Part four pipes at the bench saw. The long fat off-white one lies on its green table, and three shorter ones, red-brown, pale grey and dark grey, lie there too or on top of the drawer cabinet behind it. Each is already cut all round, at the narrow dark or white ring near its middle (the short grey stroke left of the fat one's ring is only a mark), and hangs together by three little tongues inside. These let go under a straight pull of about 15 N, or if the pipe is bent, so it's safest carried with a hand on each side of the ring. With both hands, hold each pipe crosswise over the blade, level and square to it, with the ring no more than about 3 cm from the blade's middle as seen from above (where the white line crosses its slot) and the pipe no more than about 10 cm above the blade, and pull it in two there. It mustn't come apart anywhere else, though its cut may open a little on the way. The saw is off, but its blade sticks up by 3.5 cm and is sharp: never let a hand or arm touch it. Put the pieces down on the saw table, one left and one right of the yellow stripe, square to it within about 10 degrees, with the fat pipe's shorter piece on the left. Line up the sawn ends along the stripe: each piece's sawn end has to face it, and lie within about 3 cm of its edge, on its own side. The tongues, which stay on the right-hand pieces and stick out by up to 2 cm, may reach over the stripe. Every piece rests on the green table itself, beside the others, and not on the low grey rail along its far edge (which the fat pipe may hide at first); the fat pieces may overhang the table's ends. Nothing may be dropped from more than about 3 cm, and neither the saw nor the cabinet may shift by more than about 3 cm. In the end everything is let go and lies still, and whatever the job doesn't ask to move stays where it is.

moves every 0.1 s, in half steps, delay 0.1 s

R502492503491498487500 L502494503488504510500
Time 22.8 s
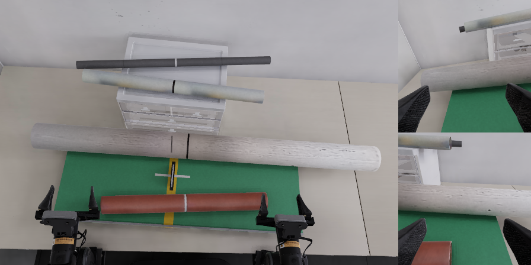C567 R580737304503524597600497498100 L427729305493518598599516504099

R504484507482496473500 L505490508477506520500
R507476510474492464500 L509486513470510527500
R508474512473490458500 L510486515468514531500
R509478513470488458500 L515488519465516530500
R509480518470486458500 L516490521464518529500
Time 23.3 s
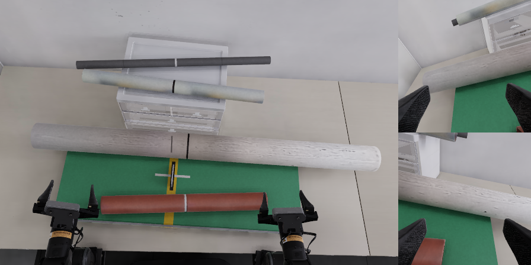C567 R581734306504538592597477505100 L428726307495535594594533493099

R509480521471484459500 L516492525465522528500
R508482523471482459500 L518494527465524528500
R510484527470480462500 L519496528465528528500
R511486528470478462500 L520496530467530526500
R508488531471476467500 L524498532468532521500
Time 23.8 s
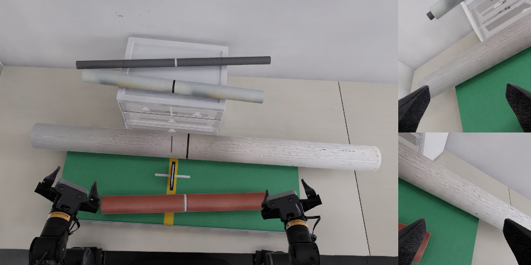C567 R583730310506555583586454524100 L432724313499555583582548469099

R506490532469476468500 L526498536469534518500
R508492533469474470500 L527500537470536517500
R511494536469474470500 L526502540472536516500
R511498538469470470500 L527506542474538515500
R509502539470470472500 L527508542474540512500
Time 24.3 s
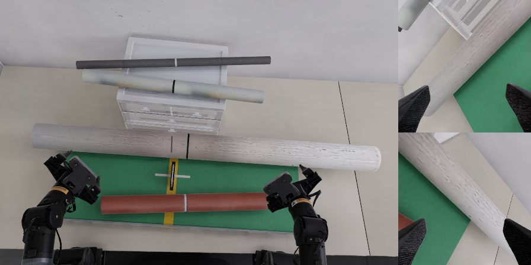C567 R584728317505570571567445550100 L436723322509571570563550441099

R510506541469470475500 L530510542475542509500
R512508540470470477500 L531512544477542508500
R513510542471468478500 L533514543478544507500
R513512542470466479500 L533516543479544504500
R513518542469464482500 L534518545482548502500
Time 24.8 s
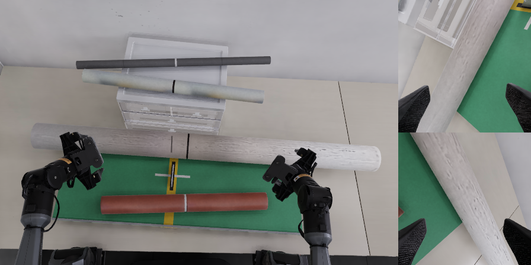C567 R586730326503583556544448574100 L441726332520583552538543418099

R513520542470464484500 L534520545483548499500
R513522537474466486500 L532522541484546498500
R512520533477468491500 L529520533488540496500
R510520527481474493500 L525518527489532495500
R508514516488484496500 L519512514491520494500
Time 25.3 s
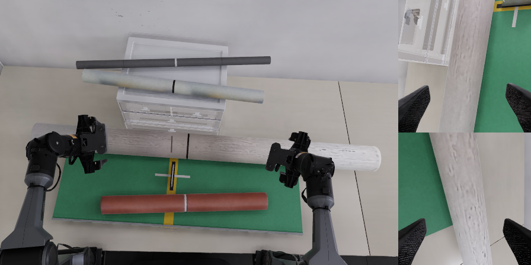C567 R587734334500591542522459589100 L446730340532587538513536407099

R508512512489488498500 L517510511494516494500
R507510510489488498500 L515508509494516494500
R508510512489488498500 L515510512494516494500
R507512510490488499500 L514510510493516493500
R507512510490490499500 L514510510495516492500
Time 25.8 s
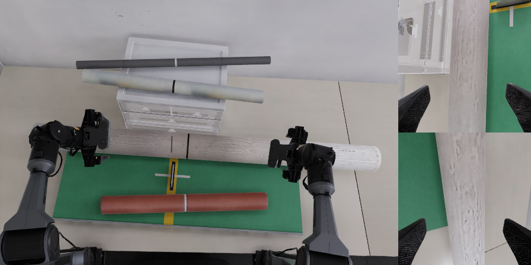C567 R588737337499593536511464593100 L448732344536588532502534406099

R507512510490488499500 L514508510496516493500
R505510508492490498500 L514506507496512493500
R505506504494494499500 L511504502496508493500
R503504501 L511502498494504494500
L509500496495502496500
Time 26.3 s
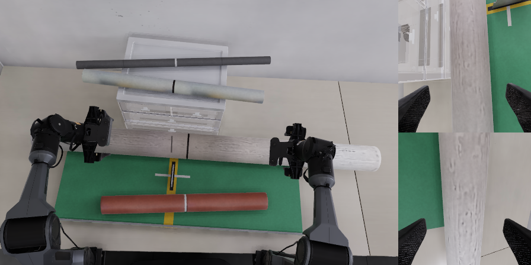C567 R589738338497595532505468595100 L449734346540587528495532406099

L508500497
L507500496
L507500496
L505502497
L505500497
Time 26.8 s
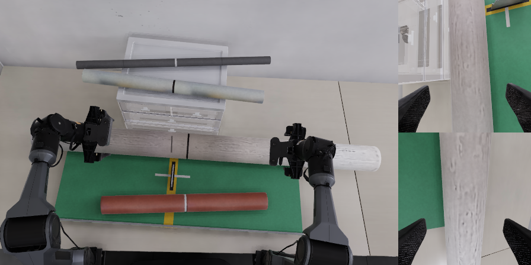C567 R589739338497595531505469595100 L449734346541587526494531405099

L504500499
hold
hold
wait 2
R501504502 L497506502502496513500
R503510505 L492514503503490527500
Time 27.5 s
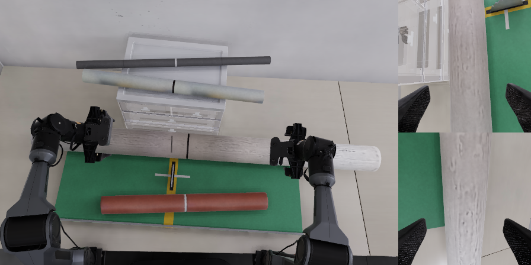C567 R589739338497595531505469595100 L450734346541588525495530405099

R504516507 L489520505504488538500
R503518508 L486522507505486544500
R502524511 L483526507505486544500
R502532511 L484530508505486544500
R501554516 L484548515505488537500
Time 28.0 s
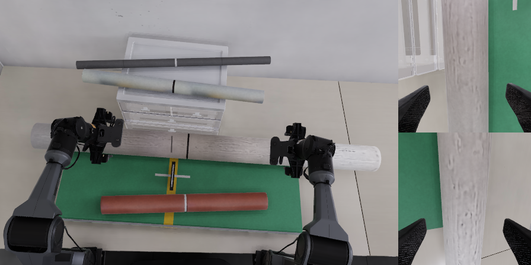C567 R590742340497595531505469595100 L449739346514595528496529404099

R502566521 L485560522505492530500
R502568521 L487564523505494523500
R499546513 L492544517504498514500
R498536511 L495534515505500508500
R495534511 L497530514503502505500
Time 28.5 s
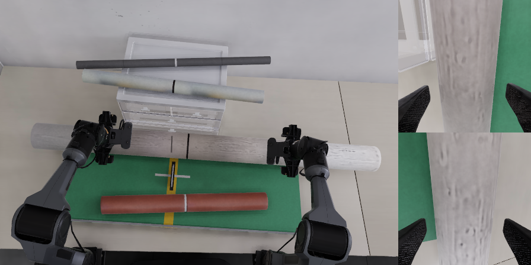C567 R591752343497595531505470595100 L448749349500596529498529404099

R495536511 L497532514503504505500
R493532507 L498530511503504505500
R494528506 L497524509503504505500
R493524504 L498520508502504503500
R493524504 L498520508502504503500
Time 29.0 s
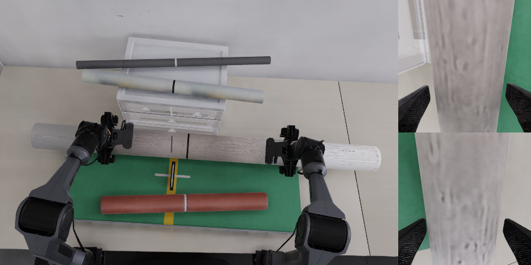C567 R591757345498595531506469595100 L448754351499596529498529404099

R493522504 L498520508502504503500
R495522503 L497520507505504504500
R494516502 L496514505505504504500
R494512499 L498508504
R493508497 L497504502
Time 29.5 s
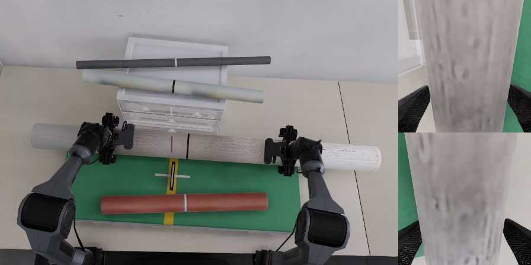C567 R591760346497595531506469595100 L448757352499595530498530405099

R493508497 L497502502
R493506497 L497504502
R493506497 L497502502
R494506499498500501460 L498502501501504502460
R497502499498500501460 L500502500501502502460
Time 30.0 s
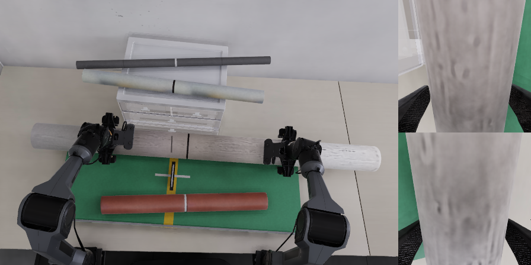C567 R590761346497595531505470595088 L447757352498595531497530405088

R498500501500500500460 L501500502501502502460
R500500500500500500460 L501500502500502500460
R500500500500500500460 L500500500500502500460
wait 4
R492478491 L495478492503502501490
R485454481504500499490 L486454483506502501490
R471444459510500501490 L474444460510502501490
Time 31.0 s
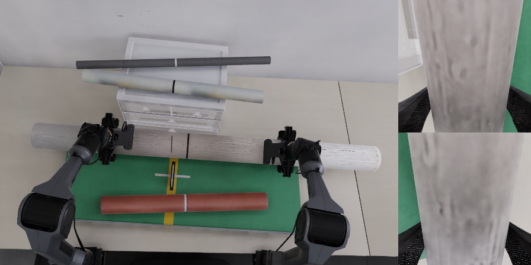C567 R590761345497595530505470595088 L447757351498595530497530405088

R465432447519502500490 L464434449516502499490
R464428452523502499490 L466432455523502499490
R465430454527502497490 L467436457528502499490
R466430453529500497490 L467438457529502497490
R473440458528500499490 L473446463528504499490
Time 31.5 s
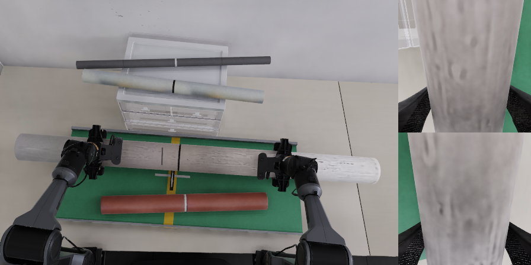C567 R583754332497594535505466594088 L440750338497594535497535406088

R476446463528500499490 L478450467528504499490
R475448466529502497490 L476452468529502497490
R504456481523504492490 L465456490527500504490
R529464497518506488490 L456458512523496509490
R538468514515506490490 L463460527520496508490
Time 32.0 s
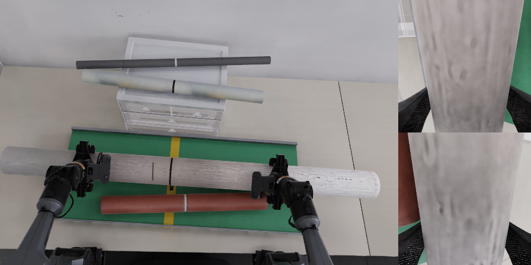C567 R577750320498591542505458591088 L434747327498591542496542409088

R548470514513508487490 L455460530520494508490
R558470515513508484490 L445460529519492511490
R559470514512508485490 L444462527519490511490
R562472514512508485490 L441462527519490511490
R562470514513508484490 L440462525517490511490
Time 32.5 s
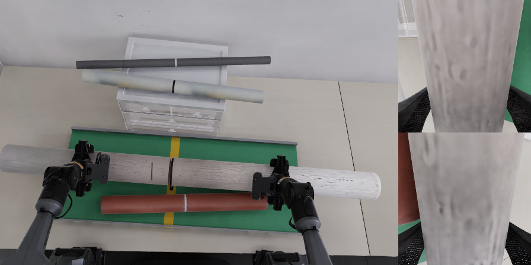C567 R579750320498591542506459591088 L433747328498590544495544410088

R553470515513506487490 L449464524515492509490
R543468517514504488490 L462466522516494506490
R514464522516498499490 L496466519515500497490
R502462525518496505490 L509466518513502491490
R499460527519494507490 L515468516511502488490
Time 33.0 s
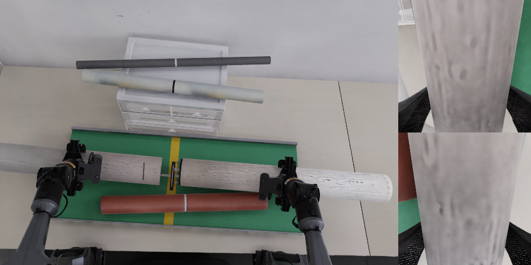C567 R585751319502591541505459591088 L427747328495589545493544411088

R499460527519496507490 L514470515511500488490
R502460525519498504490 L510468515511498491490
R506462524517500501490 L504468517512496492490
R508462523516500499490 L499468517511494495490
R508462523515502497490 L499468517511494495490
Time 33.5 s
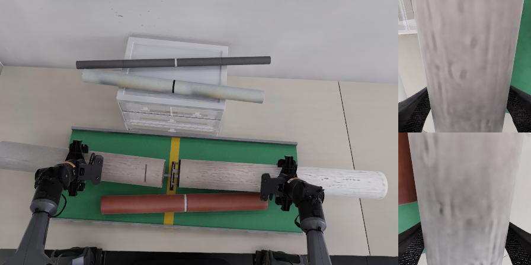C567 R584750320497590543505458590088 L429747328500590544492544411088

R507462522515502497490 L498468516511494495490
R507466522515502497490 L497468517512494497490
R505474516512502497490 L498472516511496498490
R505484511508500497490 L499480513508496497490
R503490508 L500488507
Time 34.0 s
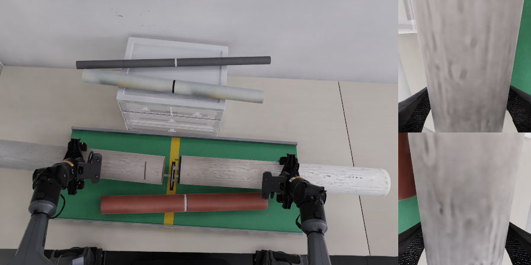C567 R584747322497588547505453588088 L429744329500588547494547412088

R503496505 L499494503
R502498503
hold
hold
hold
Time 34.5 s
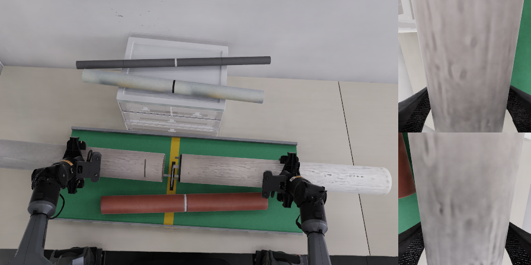C567 R585746323498587549504452587088 L429743330500587548495548413088

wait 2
R501510528488500500490 L501510528489500502490
R503520555477500501490 L503518555478500503490
R502524561473502503490 L502522561473500503490
R500532562469502504490 L505532562469504504490
R499538556464502504490 L506536556464504504490
R497540550464500504490 L505538552466504506490
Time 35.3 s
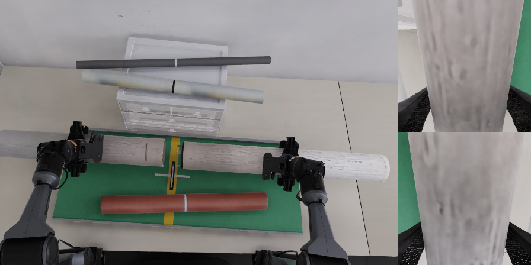C567 R586748335498592538505462592088 L429745342500593537498537407088

R495532529473500503490 L505530533474504505490
R496534512478500503490 L503534515481504503490
R494538502482500502490 L502538506483504504490
R494540499484500501490 L503540501486504504490
R495538496487500502490 L502536499488504503490
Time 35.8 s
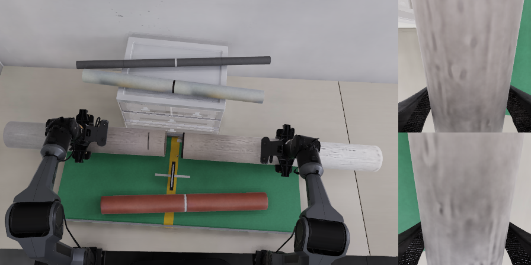C567 R586755343497597526505474596088 L429752351499597525498525403088

R496530498489500502490 L503530498491506504490
R494526499491500501490 L503524501491506504490
R494524499491500501490 L503522501493506504490
R496524498491500501490 L503522501493504504490
R495524496491500501490 L502524499493504504490
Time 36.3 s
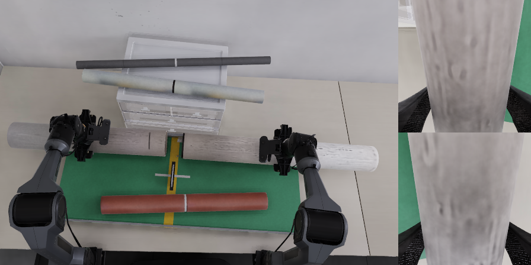C567 R586759345497597523505477597088 L430756352499597522497522403088

R496518493491500501490 L501520497493504504490
R495514492492500503490 L501514494493506504490
R493510490494500502490 L501510494495506503490
R494508487494500502490 L502510492495506503490
R494508487493500500490 L502510489495506503490
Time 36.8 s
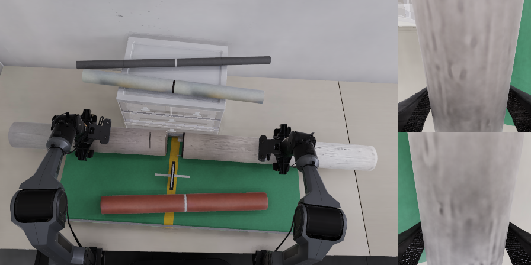C567 R586760346497597523505477597088 L430757353499598522498522402088

R494510487491500501490 L501510490495506503490
R496508486491500501490 L501510490495504503490
R497506488494500502514 L502508492494504502514
R496504491496498501512 L502506492496502501512
R497504492496498501510 L500506493496502501510
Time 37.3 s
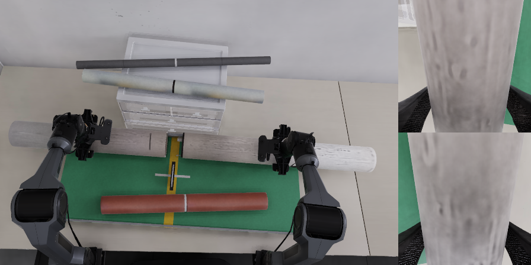C567 R586760346497597523506478597097 L430757354498598522496522403097

R500512488494498502500 L501508490
R500512488494500502500 L501508490
R498512489 L501508490
R499512491 L500506493
R499510491 L501506494
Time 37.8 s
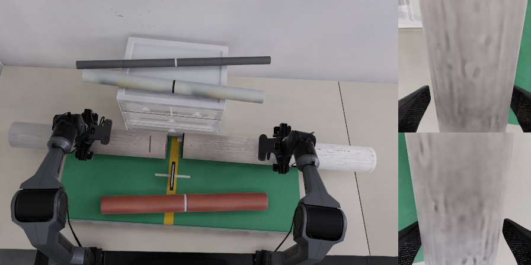C567 R586760346497597523506478597098 L430757353498598521495521402098

R499510491 L499506496
R498510494 L499506496
R499508496 L501504497
R499504498
hold
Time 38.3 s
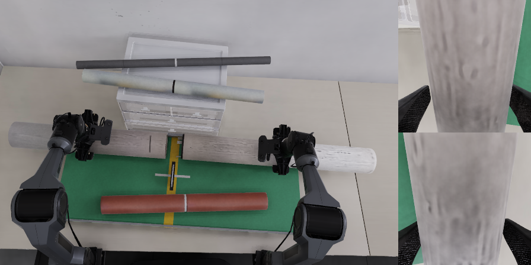C567 R586761345497598521506479598098 L430757353498598521495521402098

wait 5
R500472493 L500472493
R500442488 L500444486
R493416478 L507418474
R489398476506498501500 L514400470503498498500
R476414468507496503500 L528416455505496497500
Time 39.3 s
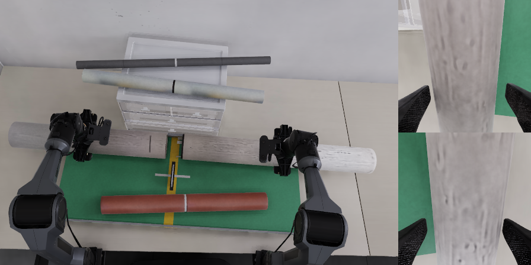C567 R585752341495598519505481598098 L431748349498598519494519402098

R466434460506496506500 L539438443506494494500
R467456469506496506500 L533462452504496495500
R465474461504496507493 L533478445501496494493
R462482453503496508493 L538484437501494494493
R466486455503498508500 L537486440503494493500
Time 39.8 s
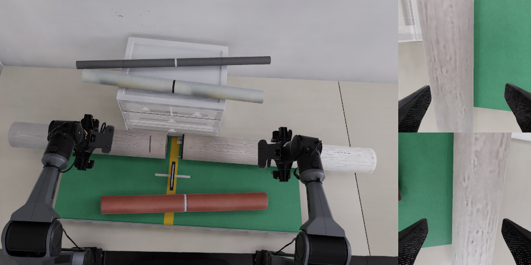C567 R579744334492597521502479598094 L437740339500598521495521402094

R465488451503498508493 L538490437503494493493
R465492447503498508493 L537494433503494493493
R464494445504496509500 L539496429503494493500
R463496443504496509494 L541498428503494493493
R462498442505496508494 L541500428503492493494
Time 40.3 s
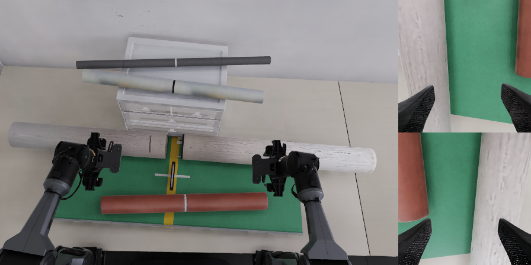C567 R571744322485597521500479598083 L446739323503598521498521402083

R463500443504496507500 L538500430504492495500
R463502443503498508500 L537502428504492495500
R464502445505498508500 L535502429504494495500
R466502448505498508500 L533504433504494495500
R476500468504500507500 L521502455504494495500
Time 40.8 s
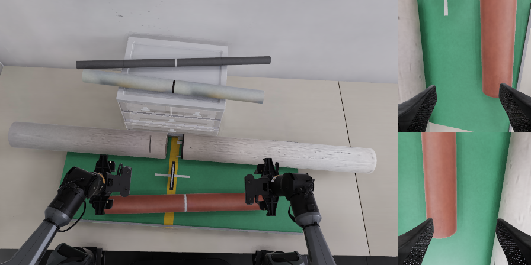C567 R563745309480596520497479598080 L454740308505598522500522402081

R480498477505502504500 L516500463502494496500
R482496480505502504500 L517500467502494496500
R482498480505502504500 L517500467502494496500
R486498483505502504500 L512500471501494497500
R490496488505502504500 L509500477
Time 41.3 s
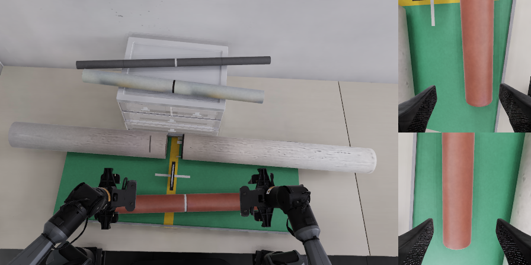C567 R559746302477595519496479598080 L458741299506597522502522403081

R492496491507502503500 L508500480
R491496494507502503500 L508500483
R491496494505502504500 L506500484
R491496494505502504500 L505498485
R492494496505502504500 L506498487
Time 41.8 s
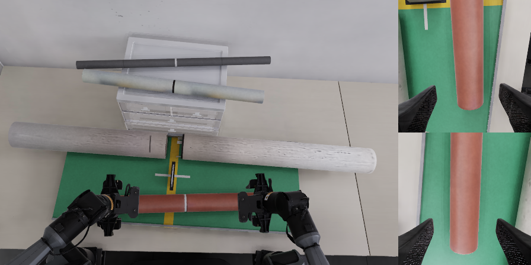C567 R557747299475595519495479598080 L460742296506597522502522402081

R494494499 L503498491
R497494502 L501498497
R498494504
R499494506
R499494506
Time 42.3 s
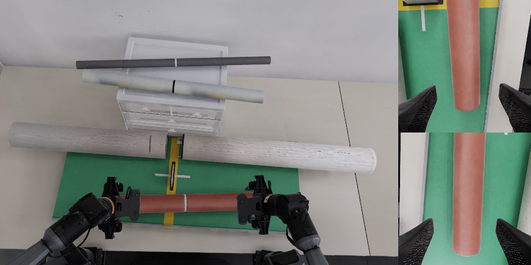C567 R557747298474595520495478598080 L460742294506597522503522403081

R499494506
R499494506
R499496506
hold
hold
hold
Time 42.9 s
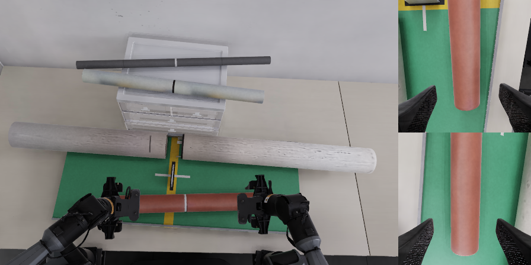C567 R557746299474594521496477597080 L460742294506597523504523403081

hold
R499522506 L500528507502500499500
R499544513 L502556513
R500558514 L504570521
R500550512 L507554522
R499548510499500498500 L506546520
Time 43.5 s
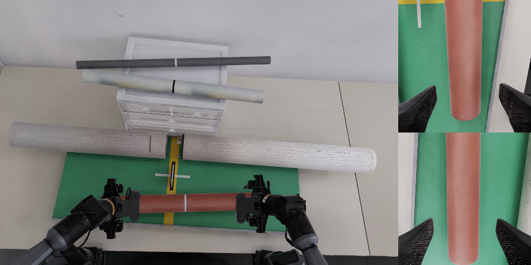C567 R556752301473593523498475597080 L460751296506597523505523403081

R501544509 L504542517
R501544509 L503538515
R502538506 L504532514
R501532504 L505526511
R501528502 L504524509
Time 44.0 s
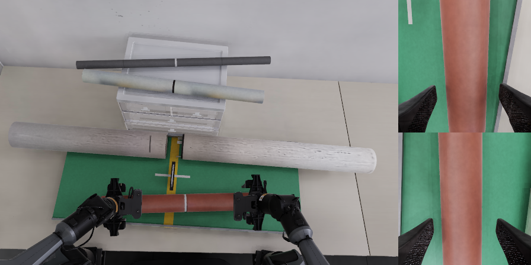C567 R556760303474594524499475597080 L460758298507597523505523403081

R503528501 L504522509
R503526501 L501520509
R503526501 L501520509
R503522501 L503518508
R503518498 L502512506
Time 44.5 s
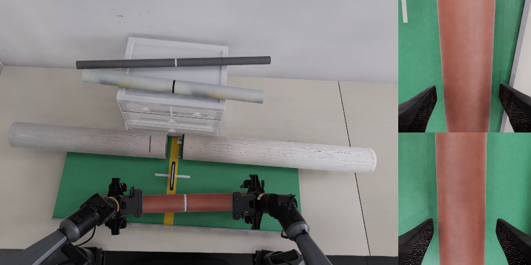C567 R556763304474594524498475597080 L460762299507597523505523403081

R504512495 L503508505
R504510495 L502504503
R504510495 L501504502
R504510495 L501504502
R504508495 L501504502
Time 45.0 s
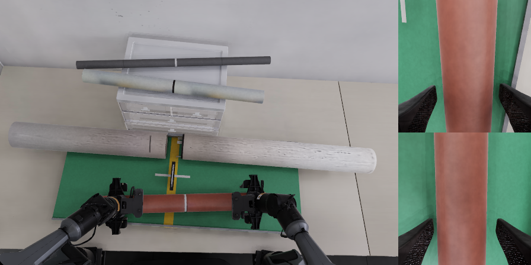C567 R556764304474594523498475597080 L460762299507597523505523403081

R503504498499498498460 L501504502500502500460
R502502499500500500460 L501502502502502499460
R500500500500500500460 L501502502502500499460
R500500500500500500460 L500500500500500500460
R500500500500500500460 L500500500500500500460
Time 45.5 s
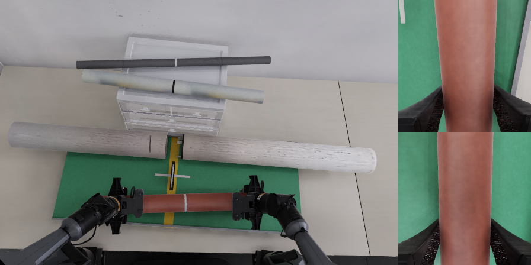C567 R556765304474594522497476597057 L460762300507597524504523403056

R500500500500500500460 L500500500500500500460
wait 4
R496480505 L497480509
R492460510 L492460517
R484448527500504500490 L483450540499504498490
R475446538 L477448556499506498490
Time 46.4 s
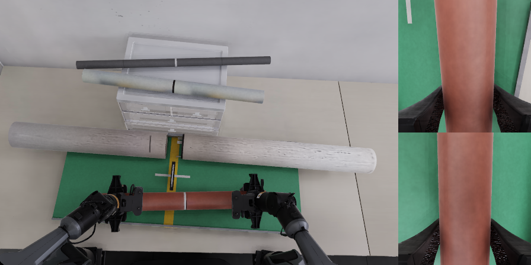C567 R555761306474594523499476597057 L459759303507597524503524403056

R477458534498504501490 L480460546
R478464539497504499490 L481466551496504501490
R475466543497504499490 L478466558494506499490
R476466544497506499490 L477468560496506498490
R474466548 L477468563496506498490
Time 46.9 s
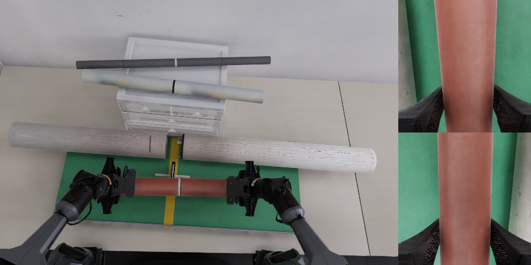C567 R550755313474594522502477597057 L455753314508597522499523403056

R474466551497506499490 L476468569497506499490
R481472536 L484476549
R482476531 L487478542499504498490
R481478529500504500490 L486480540496504498490
R512492514495504492490 L462486532496500505490
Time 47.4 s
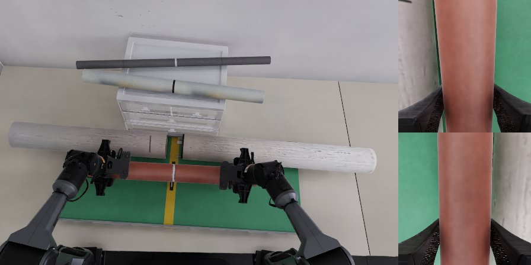C567 R546752321475595521505479598057 L450749325508598520496521402056

R543506496489504483490 L447492521498496511490
R547508488489502483490 L452496507499494510490
R563514483488502482490 L441496505499492513490
R577518483487502477490 L428496507501492516490
R573516483488502479490 L432496506500492514490
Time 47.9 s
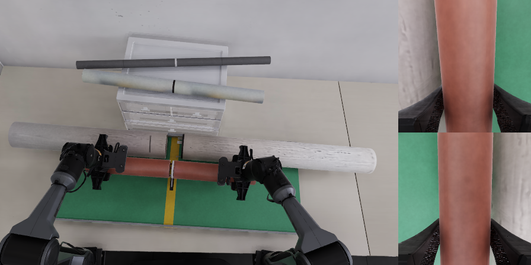C567 R547752322477596518508483598057 L447749328507598519495519402056

R557514484491500482490 L445496503499496513490
R525502491496498493490 L477496498
R506492501503498501490 L498494497499500498490
R496488505505498504490 L508492497499500496490
R488482508507496507490 L517490496500502493490
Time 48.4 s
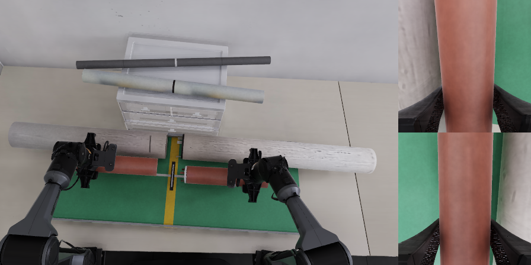C567 R556755320486598513506487599057 L438749329500598519496519402056

R484478513509498511490 L522488497501502490490
R484474515512498511490 L524488496500502488490
R485472517515498512490 L526486495500502488490
R485470517515498512490 L526486495501502487490
R485470517515498512490 L524484496501502487490
